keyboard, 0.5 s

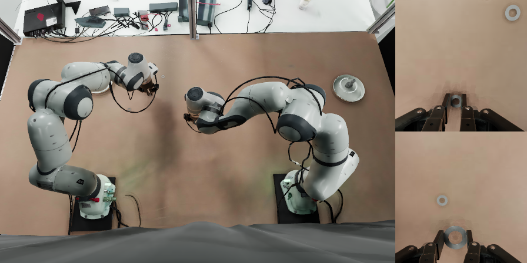R -10 1255 494, 2 100 3, 100 -2 1, 36. L -296 1290 692, -1 100 1, 100 1 3, 18. Camera 1309, 0 95 33, 100 1 0

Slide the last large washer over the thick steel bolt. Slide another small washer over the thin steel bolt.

R> d54 r4 w15 x36 L> a9 r13 w2 x18
